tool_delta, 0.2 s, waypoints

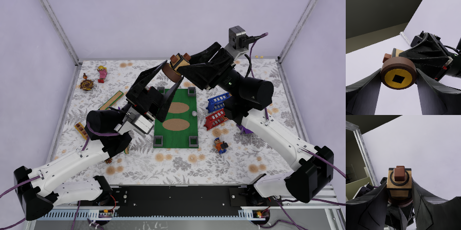R 17 386 365, -74 -68 1, -25 29 92, 31. L -9 401 350, 68 -71 18, 72 58 -38, 51. Camera 944, -1 86 51, 100 1 0

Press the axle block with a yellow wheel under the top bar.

R471510494499489504469 L497499500496500500459
